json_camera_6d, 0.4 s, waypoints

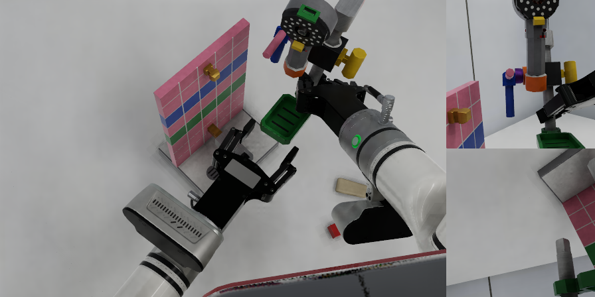R 117 -89 699, -26 -51 82, -96 7 -26, 16. L 57 -5 677, 57 -69 44, 81 55 -21, 58. Camera 831, 0 -36 -93
{"right": {"position": [0.117, -0.089, 0.699], "rotation": [-0.072, 0.854, 0.515, -0.963, 0.075, -0.259], "gripper": 0.016}, "left": {"position": [0.057, -0.005, 0.677], "rotation": [0.099, -0.478, -0.873, 0.812, 0.546, -0.207], "gripper": 0.058}}

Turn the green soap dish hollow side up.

{"right": {"position": [0.117, -0.088, 0.699], "rotation": [-0.072, 0.854, 0.515, -0.963, 0.076, -0.259], "gripper": 0.000}, "left": {"position": [0.052, -0.002, 0.675], "rotation": [0.101, -0.476, -0.873, 0.813, 0.546, -0.203], "gripper": 0.059}}
